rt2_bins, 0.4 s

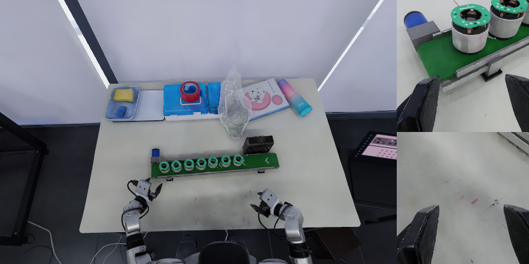R 251 -171 88, 47 60 -65, 78 -63 -1, 53. L 329 258 76, 81 -38 -45, -42 -91 2, 53. Camera 51 51 1084, 46 1 -89, 0 -100 -2

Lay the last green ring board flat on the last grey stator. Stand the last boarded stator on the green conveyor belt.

0 128 128 128 128 128 128 82 127 129 128 128 127 129 85
